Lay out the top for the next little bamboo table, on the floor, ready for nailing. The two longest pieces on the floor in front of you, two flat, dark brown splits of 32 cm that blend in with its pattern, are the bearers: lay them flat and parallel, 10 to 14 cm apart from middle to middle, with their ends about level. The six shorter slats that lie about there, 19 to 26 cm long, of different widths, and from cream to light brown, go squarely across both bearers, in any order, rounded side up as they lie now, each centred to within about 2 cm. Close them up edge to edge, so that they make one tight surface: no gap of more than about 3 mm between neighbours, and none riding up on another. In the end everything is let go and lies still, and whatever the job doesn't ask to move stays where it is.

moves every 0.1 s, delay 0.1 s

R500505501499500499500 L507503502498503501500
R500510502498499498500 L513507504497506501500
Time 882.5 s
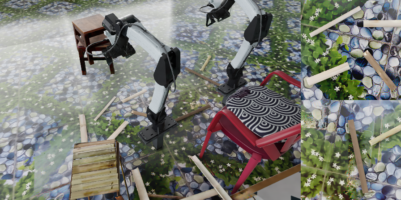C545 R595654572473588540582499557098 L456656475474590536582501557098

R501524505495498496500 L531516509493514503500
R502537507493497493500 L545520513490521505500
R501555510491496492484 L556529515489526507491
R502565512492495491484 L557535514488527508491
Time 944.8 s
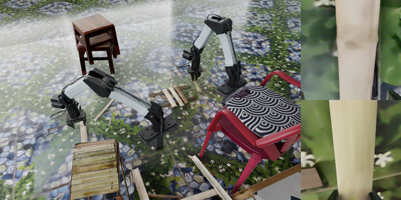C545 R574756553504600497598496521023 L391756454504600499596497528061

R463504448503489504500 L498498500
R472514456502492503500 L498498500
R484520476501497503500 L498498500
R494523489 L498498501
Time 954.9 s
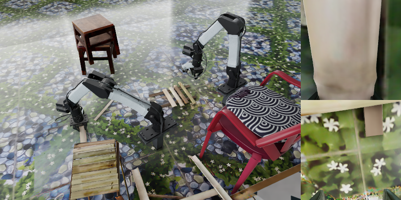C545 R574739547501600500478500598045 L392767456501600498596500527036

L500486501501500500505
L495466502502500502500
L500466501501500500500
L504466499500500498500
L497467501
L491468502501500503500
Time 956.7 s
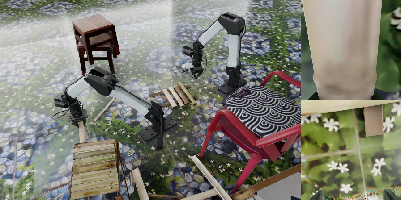C545 R574739547501600500478500598045 L393757456502600499596498528035

L500505499
L501506499
L503507499
L503507499
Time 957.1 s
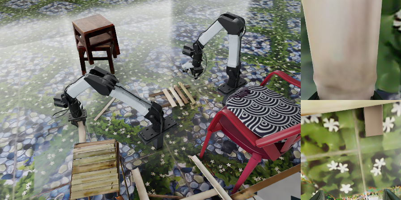C545 R574739547501600500478500598045 L393757456502600499596498528035

L503506499
L502503499
hold
hold
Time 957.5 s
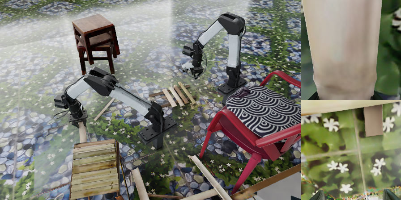C545 R574739547501600500478500598045 L393758456503600498596498528035

hold
L508496504
L517492509
L539487521
L552475534501499503500
L556470545502498507500
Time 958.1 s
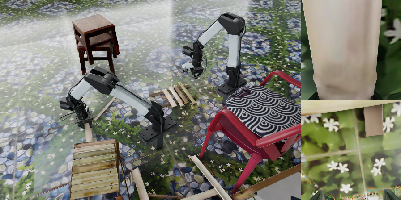C545 R574739547501600500478500598045 L409761458511599495596491527035

L553472551503497510500
L554481550504495510500
L558488547503494508500
L561490545503493506500
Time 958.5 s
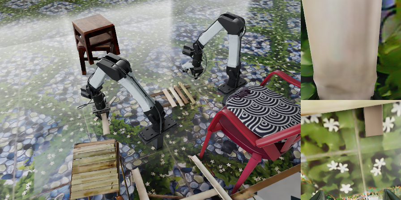C545 R574739547501600500478500598045 L432757472507600495597494524035

L560489547504492507500
L560488547505491507500
L562488547505491506500
L564489547505491505500
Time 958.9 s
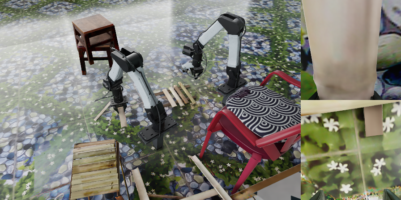C545 R574739547501600500478500598045 L459756487505600494597497524035

L565490547504490504500
L567491546504490504500
L568491545504489503500
L568490545504489503500
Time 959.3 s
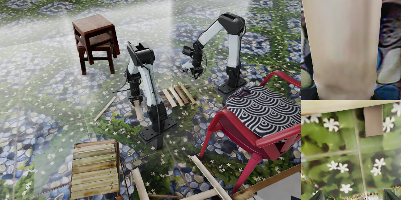C545 R574739547501600500478500598045 L480756498503600495597499524035

L567491547504489503500
L568494545502489502500
L570499538499489501500
L558512525497490501500
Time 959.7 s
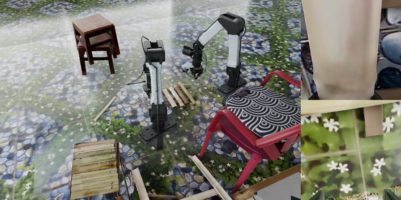C545 R574739547501600500478500598046 L505754515501600501597499526035

L546522517496491502500
L523525507496491502500
L508523502498492502500
L498511501500494502500
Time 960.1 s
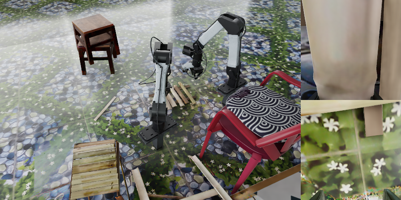C545 R574739547501600500478500598046 L518762519502600496595500530035

L497502505502496502500
L497499505502497502500
L497499504502498502500
L496503504502498502500
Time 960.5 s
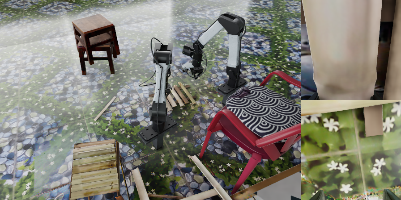C545 R574739547501600500478500598046 L518763519502600497595499532035

L496507504
L496507503501499502514
L496505501500499502511
L496502501500499502506
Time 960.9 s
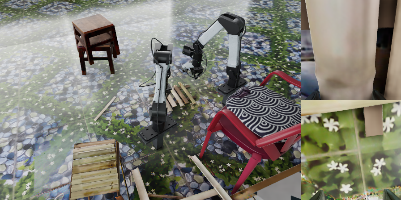C545 R574739547501600500478500598046 L518764519502600497594499533047

L496500503
L496500503
L496500503
L497500502
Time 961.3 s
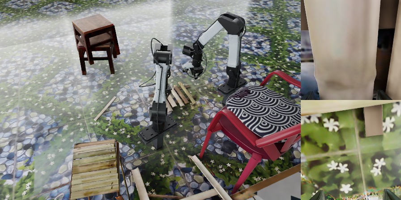C545 R574739547501600500478500598046 L518764520502600498594499533046

L497501500
L497501500
hold
hold
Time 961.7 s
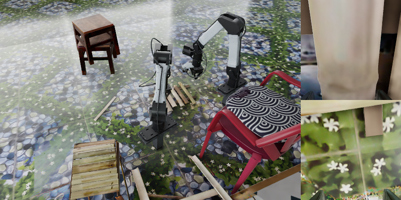C545 R574739547501600500478500598046 L518765520500600498594501533046

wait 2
L500484503502500500500
L501469507504500500500
L498454505503501500500
L496440504503501500500
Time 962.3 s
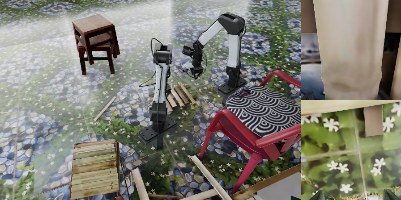C545 R574739547501600500478500598046 L517762520500600498594501534046

L477444498503506500500
L459455492501510500500
L436474482499517500500
L423489472497522501500
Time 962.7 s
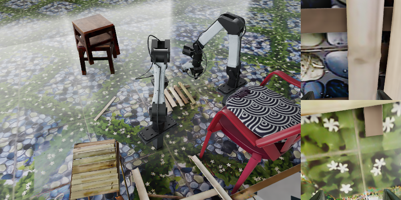C545 R574739547501600500478500598046 L506748522500600502595499531046

L420496469496527500500
L421495474498530500500
L423493480500533499500
L425494481501534499500
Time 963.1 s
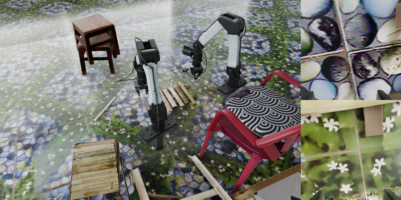C545 R574739547501600500478500598046 L477749512501600497599500515046

L424494483501534499500
L423497483500534499500
L424500481499534498500
L426500480498534498500
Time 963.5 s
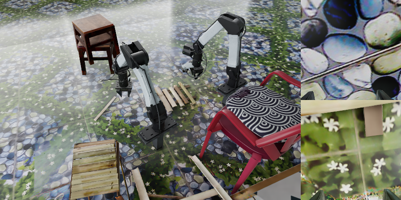C545 R574739547501600500478500598046 L447748508499600499600501491046

L430501480498533497500
L434502481498533497500
L453510484498528496500
L472517487498523496500
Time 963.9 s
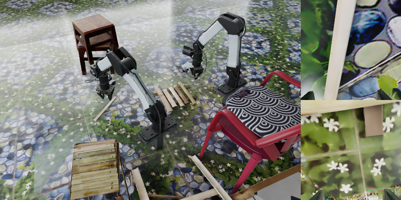C545 R574739547501600500478500598046 L420749503497600500595503469046

L495519492498517495500
L506518498498513495500
L509510503500509496500
L507503505501506497500
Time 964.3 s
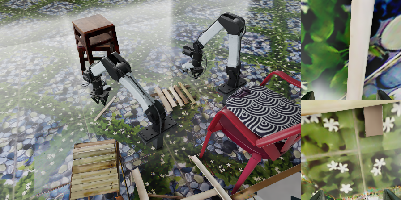C545 R574739547501600500478500598046 L417755499500600497591498459046

L506499506501505498500
L506498506501504498500
L506499505501504498500
L507500504501504498500
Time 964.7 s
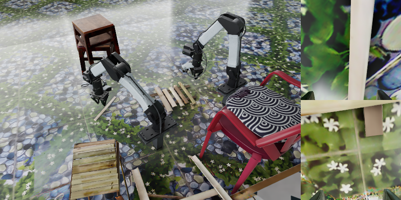C545 R574739547501600500478500598046 L416755499500600497591499458046

L507500504501503498500
L507500504501502498500
L506500503
L504500501
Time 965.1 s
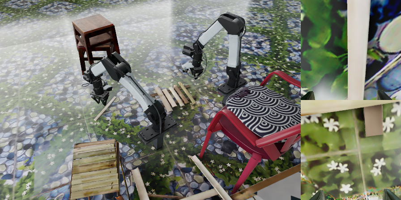C545 R574739547501600500478500598046 L418755500501600497590498456046

L502500500
hold
hold
hold
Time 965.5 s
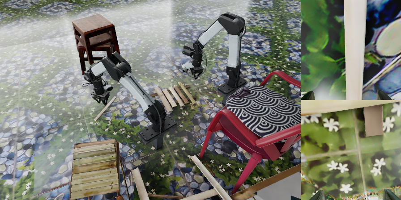C545 R574739547501600500478500598046 L418755500502600498589498455046

L508511501500501500500
L515522504
L513529505
L505529508
L497525507502499502493
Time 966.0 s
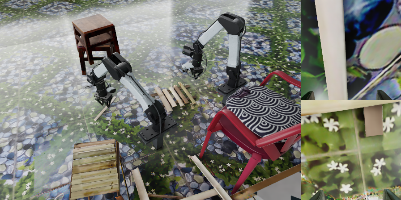C545 R574739547501600500478500598046 L423762501504600496588495453046

L495520503502498502493
L495515503501498502500
L494513503502498502500
L495510503501498502500
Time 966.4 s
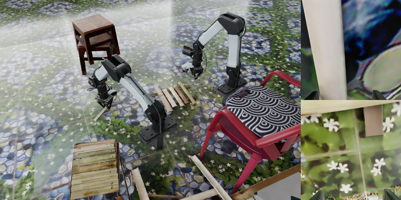C545 R574739547501600500478500598046 L423767501504600496588495453040

L495507503501498502500
L495507503501498502500
L495507503501498502500
L495507503501498502491
L495507502501498502491
L497507501501499501486
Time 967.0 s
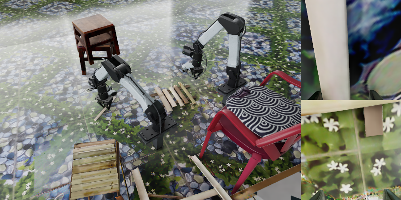C545 R574739547501600500478500598046 L423767501502600497589496454032

L499507500501500500490
L501507499500500500486
L503507498500500499490
L505507497499500498495
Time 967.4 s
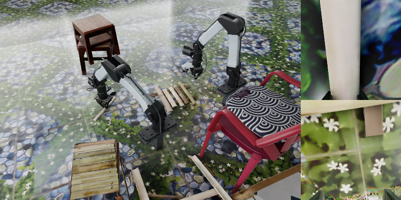C545 R574739547501600500478500598046 L421767502500600498589499454018

L505507497499500498495
L505507497499500498495
L502487500501500500505
L498468504502500501500
L502468500501500500500
L505468497499500498500
L505468497
L503468498
L499468501
